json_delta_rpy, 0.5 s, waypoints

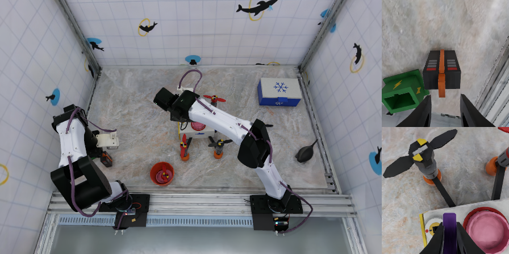R 334 56 169, 53 -6 -84, -8 -100 1, 10. L 174 406 122, -2 0 -100, -96 -26 2, 26. Camera -172 14 950, 49 2 -87, 1 -100 -2

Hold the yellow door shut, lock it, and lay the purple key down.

{"right": {"position": {"x": -30.9, "y": -98.0, "z": 35.5}, "rotation": {"roll": 1.4, "pitch": 13.1, "yaw": 3.2}, "grip": 0.00}, "left": {"position": {"x": 2.8, "y": 1.1, "z": -25.0}, "rotation": {"roll": 0.8, "pitch": -0.9, "yaw": 0.0}, "grip": 0.30}}
